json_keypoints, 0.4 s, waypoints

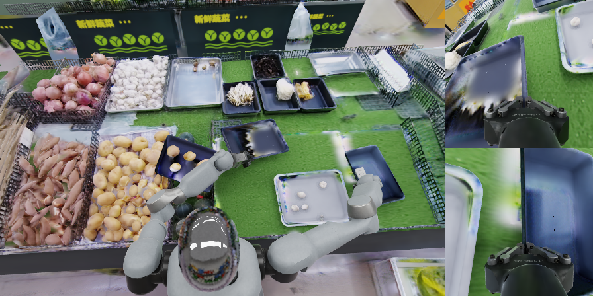R 442 -836 -38, 33 -35 -87, 9 -91 40, 5. L 610 -241 68, 41 -64 -66, -90 -16 -40, 5. Camera -128 -30 1363, 53 -2 -85, -6 -100 -1
{"right": {"points": [402.4, -793.9, 66.4, 441.3, -825.3, -43.4, 443.5, -847.6, -33.5]}, "left": {"points": [561.4, -164.7, 146.2, 598.8, -243.2, 62.6, 621.3, -239.2, 72.5]}}

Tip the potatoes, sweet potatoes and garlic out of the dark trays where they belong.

{"right": {"points": [401.1, -795.1, 65.8, 440.9, -827.6, -43.1, 442.7, -845.9, -35.2]}, "left": {"points": [561.6, -163.2, 73.2, 603.9, -241.6, -7.7, 621.8, -237.9, 0.4]}}
